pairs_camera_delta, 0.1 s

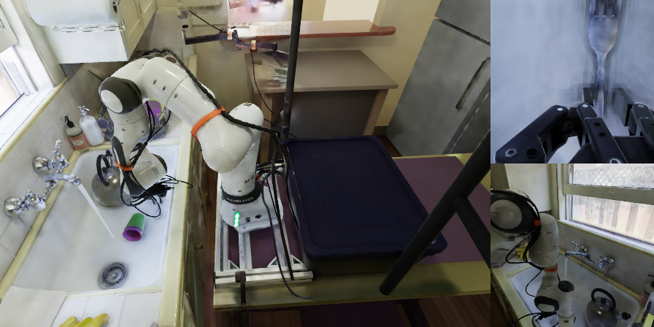R -419 178 1322, 5 71 70, -98 16 -10, 29. Camera 862, 0 -74 -67

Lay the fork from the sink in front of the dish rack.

position x=+7 y=+1 z=-1 rotation rx=-0.3 ry=+0.5 rz=+0.0 grip=-29
